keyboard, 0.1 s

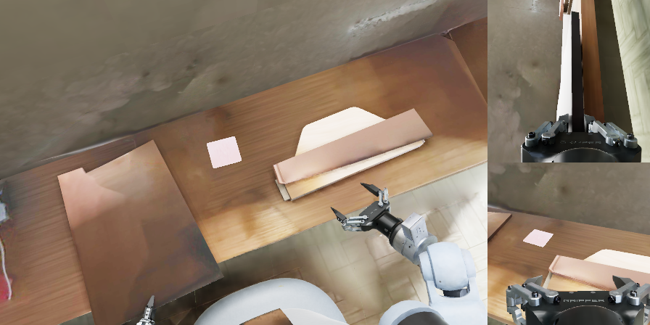R 266 968 241, -49 58 65, 79 -2 62, 103. L -260 1159 -21, 16 14 98, 5 99 -15, 22. Camera 1183, 0 95 32, 100 0 0

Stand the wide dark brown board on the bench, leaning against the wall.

L> a1 r19 s1 x21
